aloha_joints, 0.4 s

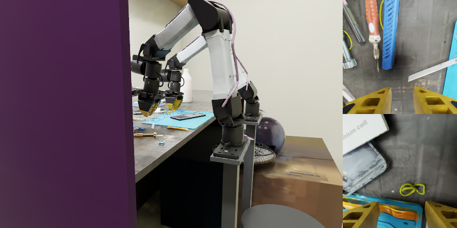R joints -7 125 93 -60 -14 -6, 406 -237 18, 0 24 -97, -1 -97 -24, 46. L joints -15 100 69 -50 -3 -16, 338 150 64, 17 0 -98, 3 -100 0, 21. Camera -134 961 250, 41 -89 -20, -91 -42 -1
[-0.260, 1.747, 1.211, -0.865, -0.049, -0.285, 0.23, -0.117, 2.183, 1.628, -1.044, -0.241, -0.105, 0.49]

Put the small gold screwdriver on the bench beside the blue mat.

[-0.170, 1.968, 1.519, -0.987, -0.021, -0.196, 0.22, -0.123, 2.152, 1.569, -1.018, -0.240, -0.111, 0.50]
